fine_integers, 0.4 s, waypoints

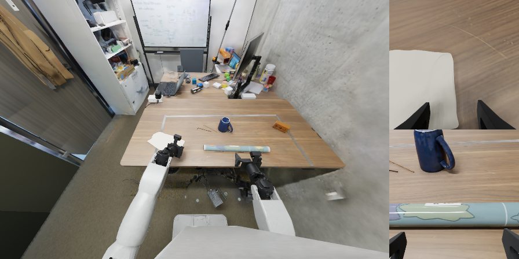R 453 -241 94, 94 1 -34, 0 -100 -3, 89. L 542 157 35, 68 -30 -67, -40 -92 0, 44. Camera 159 60 699, 63 -1 -78, 0 -100 0
45347,-24084,9418,-25530,268,-17906,8928,54154,15710,3524,26672,-5518,11883,4400

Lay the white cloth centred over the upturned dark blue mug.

45550,-24079,9590,-25522,267,-17916,8928,54098,16000,1472,26706,-5400,11917,4467
